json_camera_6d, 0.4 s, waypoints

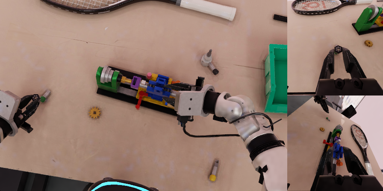R 57 -7 837, -82 -20 54, 11 -98 -19, 24. L -280 10 910, 47 -57 67, 86 47 -20, 19. Camera 936, 0 -28 -96
{"right": {"position": [0.057, -0.007, 0.837], "rotation": [-0.563, 0.099, -0.820, 0.108, -0.976, -0.191], "gripper": 0.024}, "left": {"position": [-0.280, 0.010, 0.910], "rotation": [0.199, -0.669, -0.716, 0.859, 0.471, -0.201], "gripper": 0.019}}

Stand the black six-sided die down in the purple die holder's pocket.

{"right": {"position": [0.035, 0.022, 0.826], "rotation": [-0.523, 0.553, -0.649, -0.105, -0.797, -0.594], "gripper": 0.023}, "left": {"position": [-0.162, 0.020, 0.870], "rotation": [0.274, -0.608, -0.745, 0.534, 0.741, -0.407], "gripper": 0.000}}
